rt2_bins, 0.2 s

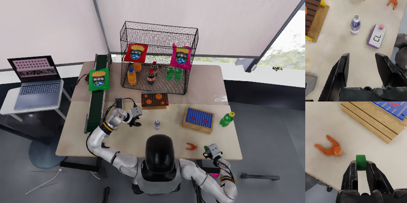R 149 -318 56, 72 26 -64, 42 -90 12, 13. L 272 103 193, 13 -59 -80, -94 -33 9, 41. Camera -146 44 1126, 51 -2 -86, -1 -100 2

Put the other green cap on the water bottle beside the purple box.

0 131 137 131 125 117 141 255 125 106 129 125 131 109 126
